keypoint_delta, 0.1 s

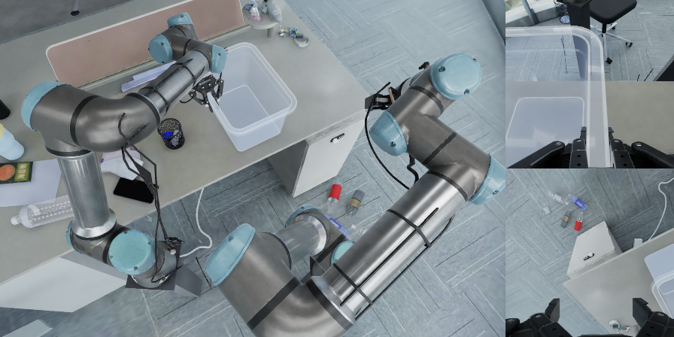R 360 660 520, 6 88 48, -100 3 6, 88. L -147 915 725, 28 86 -42, -87 4 -49, 23. Camera 1093, 0 89 46, 100 0 0

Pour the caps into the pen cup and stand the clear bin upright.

L499502500522499511482501489
